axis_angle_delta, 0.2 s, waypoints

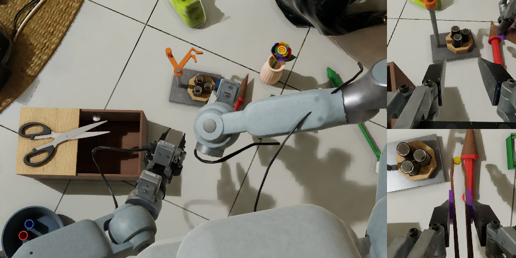R 359 -63 135, 25 -14 -96, -47 -88 0, 25. L 319 60 186, 70 -40 -59, -50 -87 0, 36. Camera 115 53 1435, 16 -3 -99, -17 -99 0

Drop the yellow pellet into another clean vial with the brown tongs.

right position: 3.1 5.1 -0.1; rotation: -0.02 -0.28 -0.96 1.6; gripper: 1.8
left position: 0.0 0.0 0.0; gripper: 3.6
